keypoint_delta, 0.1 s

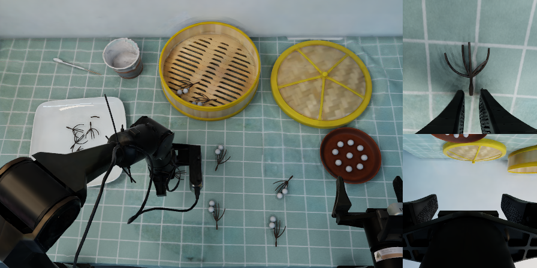R 296 688 178, 2 27 96, -100 3 1, 99. L -109 833 248, -1 100 1, 3 1 -100, 12. Camera 855, -3 92 38, 100 3 0

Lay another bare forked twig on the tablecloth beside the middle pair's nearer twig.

R500500500 L500507497498500494498500503
